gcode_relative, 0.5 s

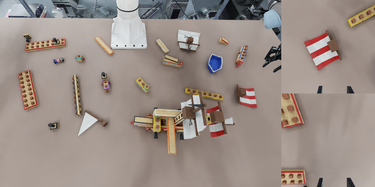R 260 -782 158, -32 -9 -94, 21 -98 2, 47. L 450 711 201, 2 6 -100, -68 -74 -6, 48. Camera 803 7 704, -42 7 -91, 6 100 5

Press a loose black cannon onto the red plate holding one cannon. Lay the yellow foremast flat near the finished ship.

T1 G91 G1 X-111.2 Y50.6 Z-44.0 A-2.6 B15.3 C0.8 S47.6
T2 G91 G1 X30.4 Y-117.4 Z-56.6 A-1.8 B1.5 C-32.9 S47.6
